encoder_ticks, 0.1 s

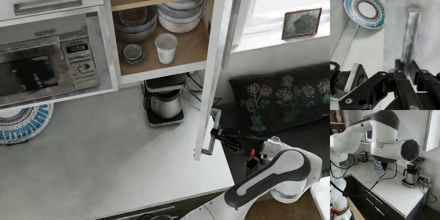R joints -36 3 -39 -89 79 55 -12, 374 -312 536, 63 76 -17, 7 17 98, 16. Camera -223 -19 1735, 51 -11 -85, -20 -98 0
1635,2080,1608,1037,2951,2678,1914,16

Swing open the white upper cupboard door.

1560,2209,1583,1179,3037,2566,1914,0
